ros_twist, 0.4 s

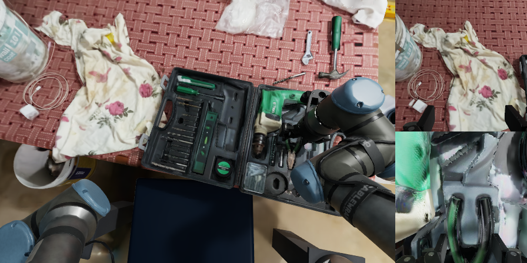R 407 -267 43, -6 1 -100, -5 -100 -1, 60. L 376 496 428, 46 2 -89, 2 -100 -1, 88. Camera 221 -15 737, 23 10 -97, 16 -98 -6

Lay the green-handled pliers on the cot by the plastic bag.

right_twist: {linear: {x: -0.002, y: 0.000, z: -0.008}, angular: {x: -0.01, y: 0.00, z: 0.00}}
right_gripper: {position: 0.055}
left_twist: {linear: {x: 0.000, y: 0.000, z: 0.000}, angular: {x: 0.00, y: 0.00, z: 0.00}}
left_gripper: {position: 0.088}
